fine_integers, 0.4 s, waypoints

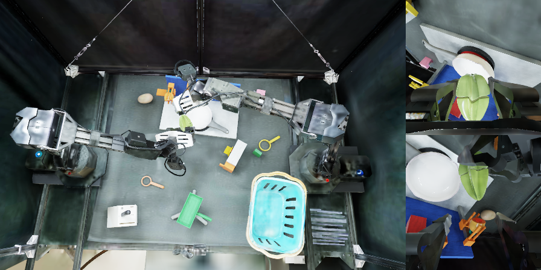R 180 48 188, 13 38 -91, -48 83 28, 61. L 125 44 108, 56 -40 -72, 10 90 -43, 44. Camera -192 -20 1043, 30 0 -95, 3 -100 1
18049,4764,18842,-6822,27871,5120,6066,12516,4430,10795,-553,24624,-5951,4386

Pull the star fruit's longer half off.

12794,-427,20241,-12857,27718,3265,6160,10979,-795,12203,-610,22147,-7100,0
